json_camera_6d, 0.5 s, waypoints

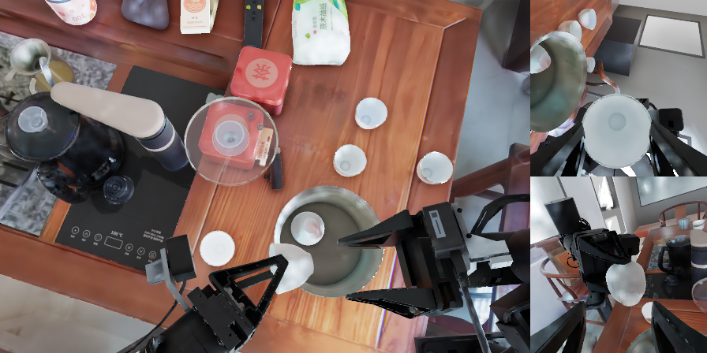R 98 100 385, -100 7 -2, -7 -87 49, 56. L 8 110 399, 74 -55 39, 8 -50 -86, 55. Camera 630, 1 -24 -97
{"right": {"position": [0.098, 0.100, 0.385], "rotation": [-0.016, -0.486, -0.874, -0.066, -0.871, 0.486], "gripper": 0.056}, "left": {"position": [0.008, 0.110, 0.399], "rotation": [-0.666, -0.671, 0.325, 0.083, -0.500, -0.862], "gripper": 0.055}}

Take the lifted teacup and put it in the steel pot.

{"right": {"position": [0.098, 0.100, 0.385], "rotation": [-0.015, -0.485, -0.874, -0.066, -0.872, 0.485], "gripper": 0.055}, "left": {"position": [0.012, 0.104, 0.387], "rotation": [-0.668, -0.652, 0.360, 0.013, -0.494, -0.869], "gripper": 0.049}}
